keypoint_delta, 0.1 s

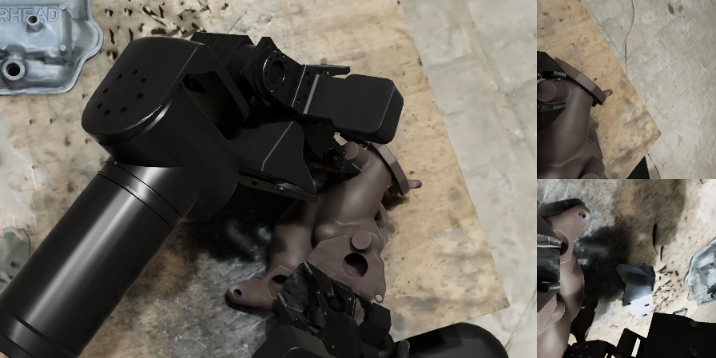R 132 772 58, -27 68 68, 57 -46 68, 33. L 181 760 203, 66 74 -12, -31 12 -94, 23. Camera 851, 12 97 22, 99 -12 0

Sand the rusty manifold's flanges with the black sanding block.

R493506499519485522481515477 L500500500507497521493503478
